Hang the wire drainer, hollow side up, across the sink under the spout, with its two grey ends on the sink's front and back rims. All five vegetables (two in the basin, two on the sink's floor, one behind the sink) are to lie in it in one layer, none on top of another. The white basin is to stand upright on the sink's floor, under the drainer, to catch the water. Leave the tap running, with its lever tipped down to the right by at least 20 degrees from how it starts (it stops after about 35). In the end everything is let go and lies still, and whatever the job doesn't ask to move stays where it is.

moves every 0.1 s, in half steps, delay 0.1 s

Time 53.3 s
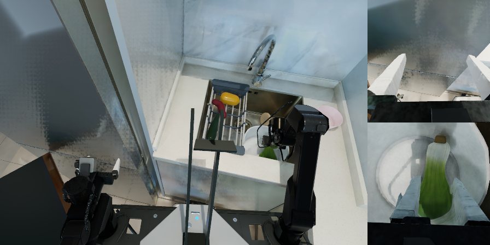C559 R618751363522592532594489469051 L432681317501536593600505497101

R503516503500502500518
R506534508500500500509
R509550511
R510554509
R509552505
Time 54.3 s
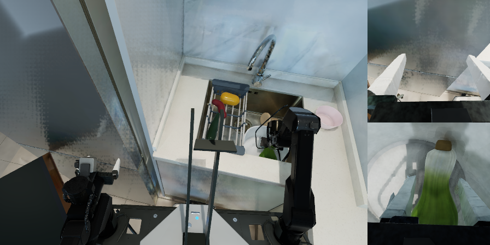C559 R620763367522592532594489468068 L432681317501536593600505497101

hold
hold
R500502500500500500460
R500500500500500500460
R500500500500500500460
R500500500500500500460
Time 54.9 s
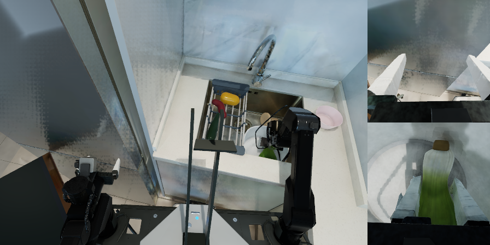C559 R620763367522592532594489468049 L432681317501536593600505497101

R500500500500500500460
R500500500500500500460
R500484500
R500470500
R484432509497498503490
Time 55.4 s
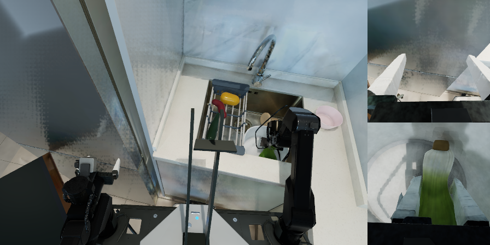C559 R620762367522592531594489468049 L432681317501536593600505497101

R471400519495494504490
R454370540496492506490
R438354553500488509490
R426352556500488509490
R423358553498492510490
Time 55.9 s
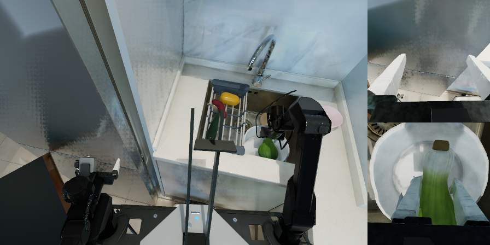C559 R609738371514596522597491475049 L432681317501536593600505497101

R414368553500494509490
R409378552500496509490
R399398553502502506490
R395416554507510501490
R398454546508510499490
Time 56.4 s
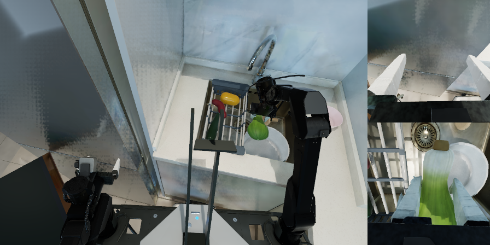C559 R588709383510597523596497472049 L432681317501536593600505497101

R406484541509510496490
R435508526505508496490
R456518515503504497490
R482516503
R494508501
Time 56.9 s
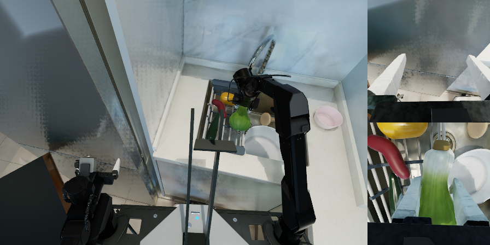C559 R574708390514595528594496466049 L432681317501536593600505497101

hold
hold
hold
hold
R492504506503502497490
R487510515506502493490
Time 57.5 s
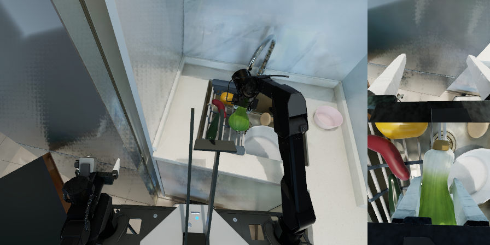C559 R574708390515594529593496464049 L432681317501536593600505497101

R475538524507502491490
R473566529508502488490
R481578517502500490490
R494578502498498494490
R503558497
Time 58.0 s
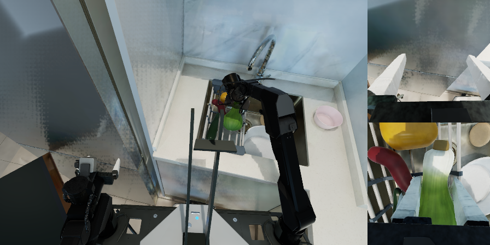C559 R569719396522591534593491463049 L432681317501536593600505497101

R503538497
R504518498
R504510498
R504504500
R504504500
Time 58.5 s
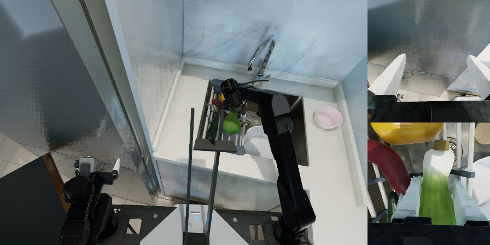C559 R569723395522591534593491464049 L432681317501536593600505497101

R504502500
R504502498
hold
hold
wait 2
R500500500500500500514
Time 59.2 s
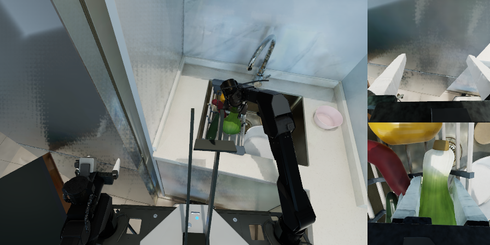C559 R569724395522591534593490464049 L432681317501536593600505497101

R500500500500500500513
R496484495500500500510
R491470489
R495440478497494499500
R498414470496488502500
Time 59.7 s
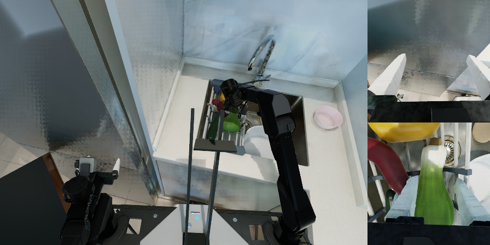C559 R570721392523592531593488465060 L432681317501536593600505497101

R535418476489468505500
R570436481480452509500
R615472485475448509500
R633498490476444510500
R642524491481442511500
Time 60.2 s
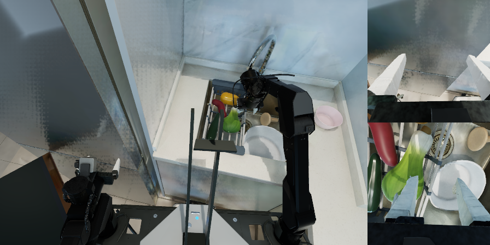C559 R585711388504598521599493513060 L432681317501536593600505497101

R644540490484444513500
R642554491489446514500
R641568489491444515500
R635588485497446514500
R630606483502448514500
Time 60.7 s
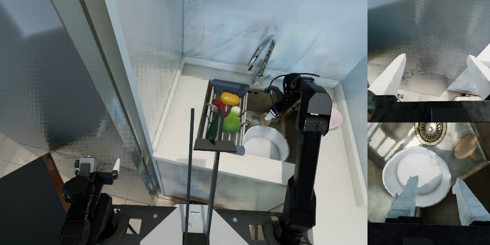C559 R617721387483598513575504566060 L432681317501536593600505497101

R591614483501464513500
R555618487498480510500
R511592491496490506500
R492564497
R488528498
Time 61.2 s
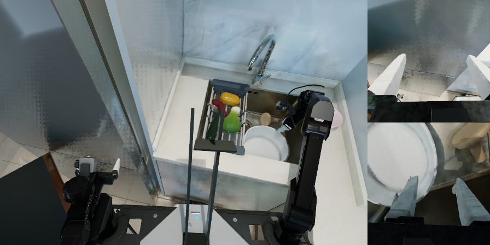C559 R630742384475596509560508579060 L432681317501536593600505497101

R492508501
R496502502
hold
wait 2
R496508500499500498480
R493516503498500496480
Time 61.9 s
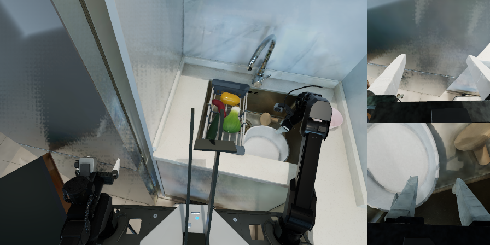C559 R629743384475596509560508580051 L432681317501536593600505497101

R488534503496500495489
R484548503493498494500
R484554498494498496500
R484552498
R492536497
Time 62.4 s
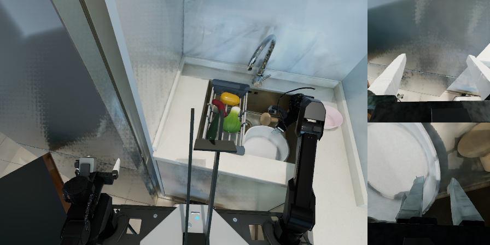C559 R626752386479597507560508580041 L432681317501536593600505497101

R496526495
R498514496
R499506498
hold
hold
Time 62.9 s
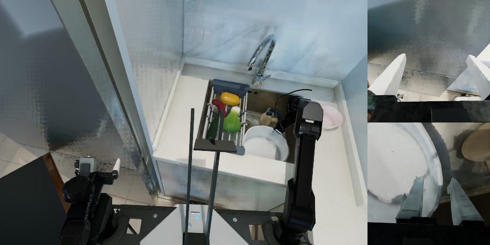C559 R626755385478597506560508580041 L432681317501536593600505497101

R499502498500500500460
R497502499500500500460
R498500501500500500475
R499500503500500500485
R500502500500500500486
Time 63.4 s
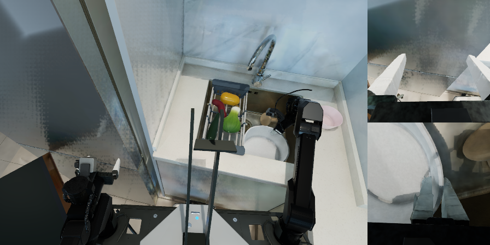C559 R625755385478597506560509579016 L432681317501536593600505497101

R500502500500500500486
R496498506500506500490
R494494511498512501490
R485488520497526503490
R480484528496538506490
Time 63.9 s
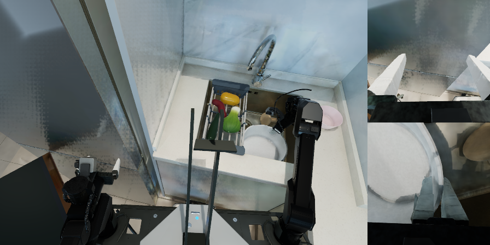C559 R624753386477597505569512572014 L432681317501536593600505497101

R468490531497546508490
R462498532495552509489
R454502529497552508489
R453502527497552508490
R446498521498550510491
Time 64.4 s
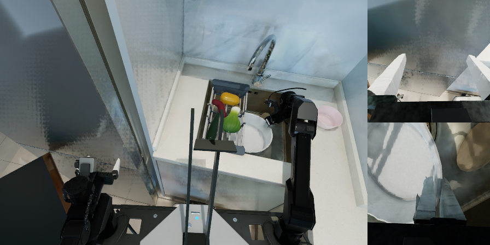C559 R614752393473595513592522531010 L432681317501536593600505497101

R443496520500552509491
R438498518500550509492
R435498515500546509492
R444502511501538506492
R450506506501530506492
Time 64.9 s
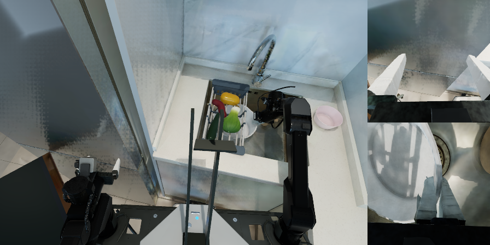C559 R599754398473593525594531488009 L432681317501536593600505497101

R467506504500520504492
R478506501499510503492
R492502497
R498500494
R502500495
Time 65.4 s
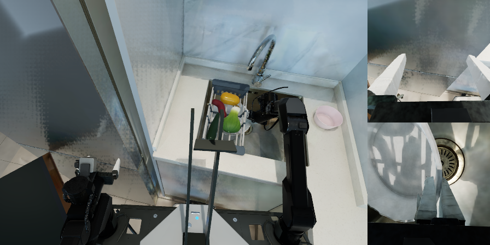C559 R594755399473592528592533479009 L432681317501536593600505497101

R500500496
R500500496
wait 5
R501500497500500500523
R501500497500500500523
R506484498502502499517
R509470496
R525444491506498498500
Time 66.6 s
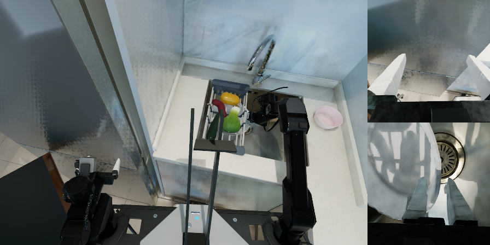C559 R594754396473593526592532478030 L432681317501536593600505497101

R537424490511496495500
R582422493530490485500
R614428496546482476500
R628450499549484468500
R626470504548486466500
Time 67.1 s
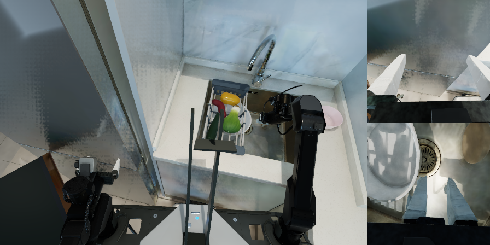C559 R614742394484587546598520497030 L432681317501536593600505497101

R588502516535490474500
R556528519521496484500
R520538522510498493500
R502540514
R497526508
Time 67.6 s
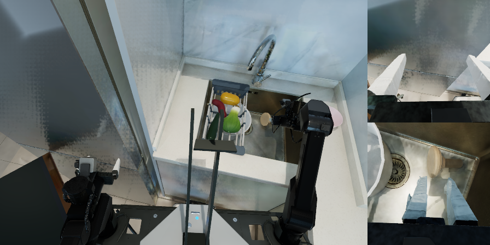C559 R627745398492579560600506504030 L432681317501536593600505497101

R496510506
R500502504
R500498504
R500498504
R500498504
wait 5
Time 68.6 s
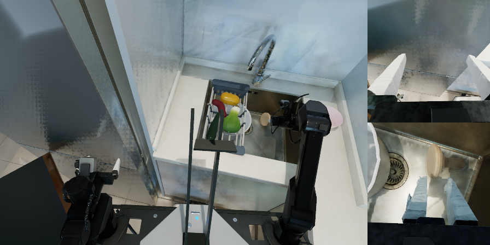C559 R626746399492579560600507504030 L432681317501536593600505497101

R499506507498500501520
R498512512498500501520
R496528521498500501511
R495542528
R494548527
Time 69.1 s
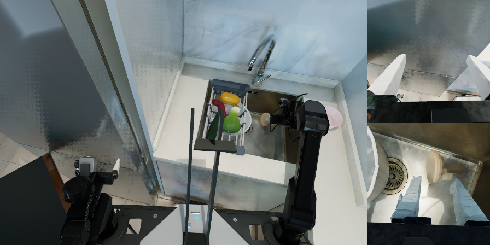C559 R626748404492579561600507505050 L432681317501536593600505497101

R495550518
R497538508
R497528503
R500514500
R500506500
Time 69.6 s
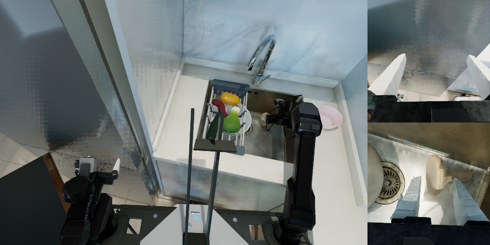C559 R625755408492579560600507505050 L432681317501536593600505497101

hold
hold
hold
hold
hold
hold
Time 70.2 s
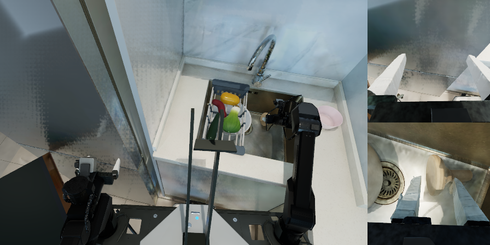C559 R625756407492580560600507504050 L432681317501536593600505497101

hold
R502500499500500500460
R500500500500500500460
R500500500500500500464
R500500500500500500482
R500500500500500500482
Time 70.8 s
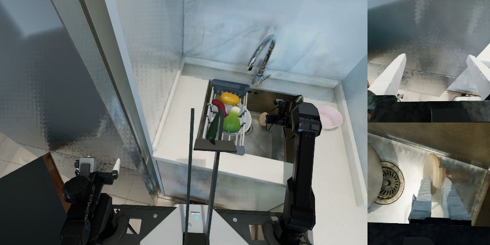C559 R625756407492580560600507504019 L432681317501536593600505497101

R500500500500500500482
R500484500
R500470500
R486432489501500497490
R473398483501500493490
R449370472504498489490
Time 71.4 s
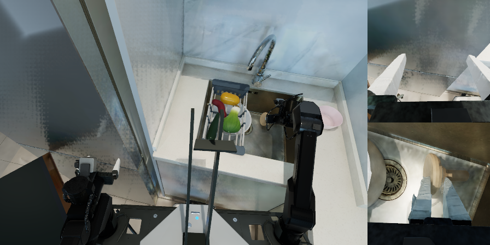C559 R623749403494582557600506503019 L432681317501536593600505497101

R431354467508496488490
R420354456508494488490
R417358453510494487490
R413364446511494486490
R409370441512494488490
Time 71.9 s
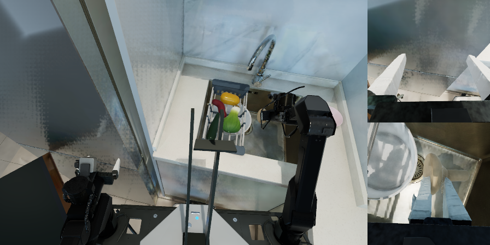C559 R606723392502581558600494505019 L432681317501536593600505497101

R404378439511494491490
R399384439512492493490
R388400437512490497490
R381416436511490500490
R374448435507490506490
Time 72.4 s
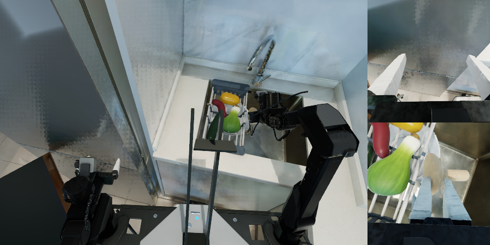C559 R582701377506577563599486508019 L432681317501536593600505497101

R367474435504490509490
R386502443500492511490
R402520451497492512490
R440528467496498511490
R464526478496500506490
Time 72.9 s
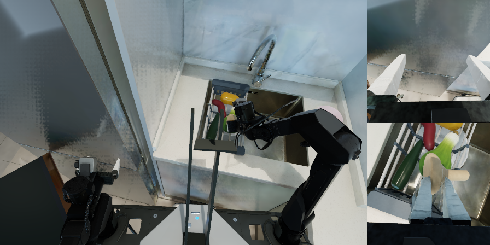C559 R558700365496577564599496511019 L432681317501536593600505497101

R484516489
R494508496
hold
hold
hold
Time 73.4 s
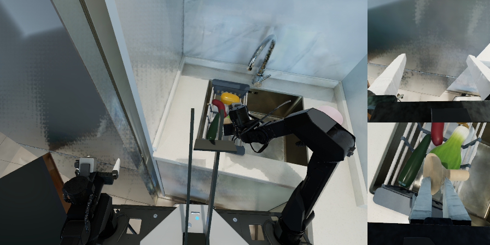C559 R556702364495578563599497511019 L432681317501536593600505497101

R496508495500504504490
R490518491497510508490
R485544485494514511490
R481566482492516512490
R488572481492510506490
R494568485493502499490
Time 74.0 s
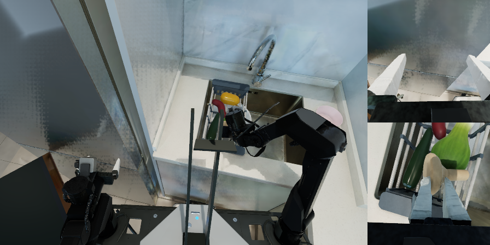C559 R553711361495579562600507499019 L432681317501536593600505497101

R499548492
R502536495
R502520499
R502510499
R502504499
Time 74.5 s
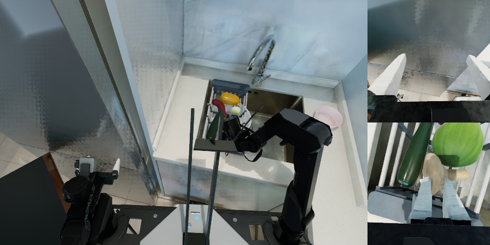C559 R552718360496580560600506499019 L432681317501536593600505497101

hold
hold
R502502499500498500514
R502502499500498500513
R502488490500500500510
R500476480
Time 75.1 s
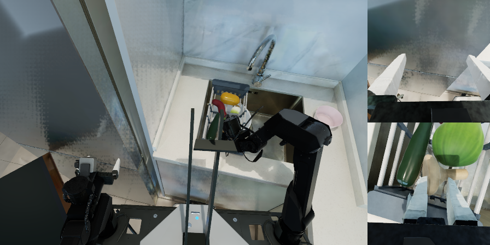C559 R553718360496580560600506499030 L432681317501536593600505497101

R508446468
R514418461504502505500
R535398491512510508500
R555394522518514512500
R581408561523520514500
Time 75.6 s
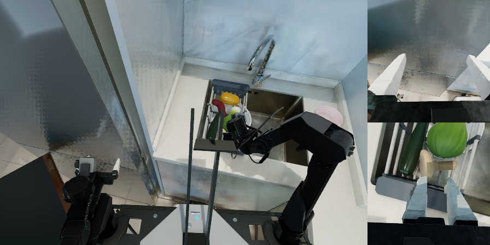C559 R559704355498578562600507495030 L432681317501536593600505497101

R595418588528524514500
R602432604529528511500
R600446609528526510500
R599458612526522510500
R600468614524520509500
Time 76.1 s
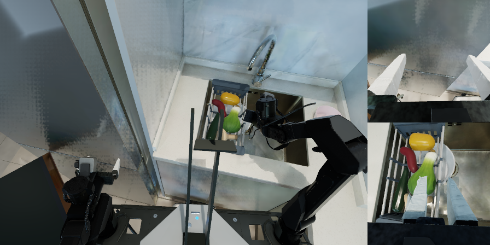C559 R580689378502563578596521481030 L432681317501536593600505497101

R598480615523518508500
R594486616523516508500
R587502619520514506500
R581512622518512505500
R558530608511506504500
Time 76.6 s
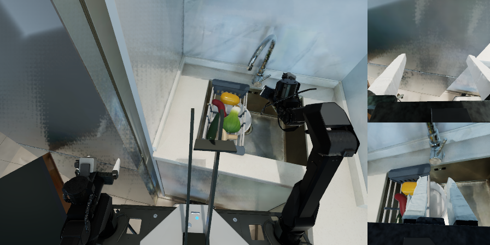C559 R601682406507546589591533476030 L432681317501536593600505497101

R541542594505504502500
R519544564
R507538541
R500524520
R500508509
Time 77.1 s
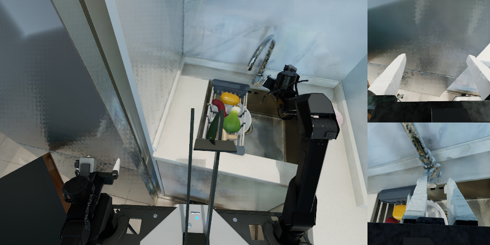C559 R606689421509543590591534475030 L432681317501536593600505497101

hold
R498496501
R498496501
R498496501
hold
R500500504
R502504510499500503500
R504512524
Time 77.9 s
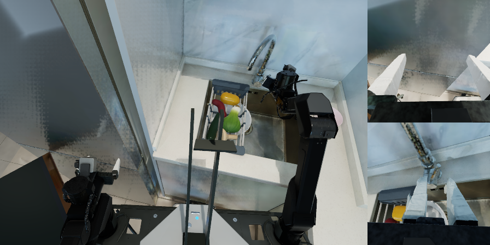C559 R606688422508543590590535475030 L432681317501536593600505497101

R508522534
R506532539
R507538541
R514540527498508516500
R523540512500516530500
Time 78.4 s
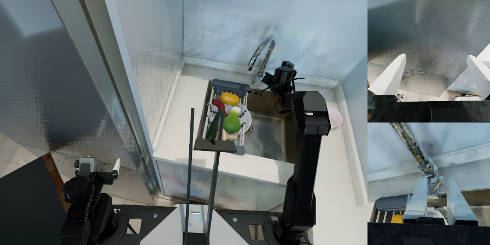C559 R607692430507543590588540474030 L432681317501536593600505497101

R529542501501522539500
R527538497503522542500
R521538493501518537500
R523540492498516529500
R517536493497512519500
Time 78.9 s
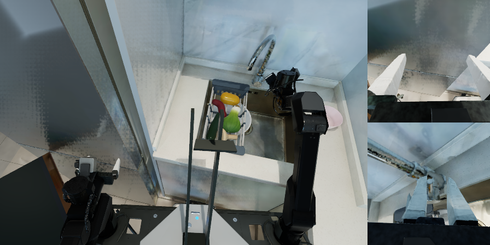C559 R611697431507542591564568464030 L432681317501536593600505497101

R510532493497508512500
R507524495496504506500
R505520496
R504518494
R504516494
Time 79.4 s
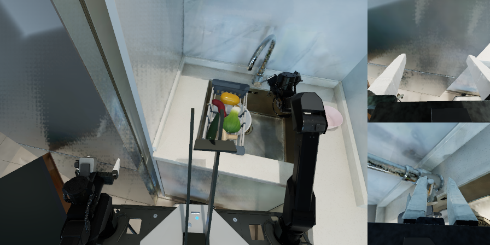C559 R612699430508542591559571462030 L432681317501536593600505497101

R502516495
R502516495
R502516495
R501514497
R501510497
R499506498
hold
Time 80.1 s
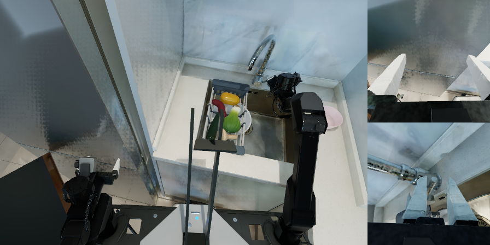C559 R613701430508543590559571461031 L432681317501536593600505497101

hold
hold
R496494491500498496500
R494490481500496491500
R489478455500494489500
R487466434500494489500
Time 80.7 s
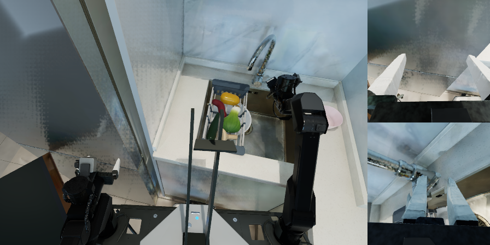C559 R612702426508544589563567461031 L432681317501536593600505497101

R488446418501498493500
R490420422508500499500
R494402437513500499500
R498404451513500499500
R500422470513500499500
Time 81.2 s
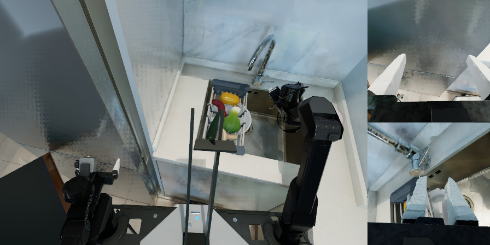C559 R610696407508548587565564459031 L432681317501536593600505497101

R502438484510500498500
R502458495508498499500
R501470502508498499500
R502478504506500499500
R501478506506500499500
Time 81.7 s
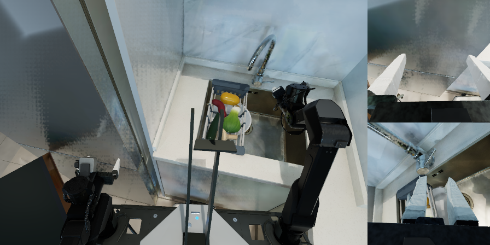C559 R610691404508547588565565460031 L432681317501536593600505497101

R501478506508500499500
R501476506508500499500
R500482504
R501490502
R501496502
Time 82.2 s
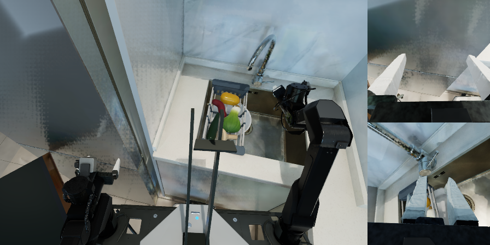C559 R610689404508545589565565462031 L432681317501536593600505497101

hold
hold
hold
hold
hold
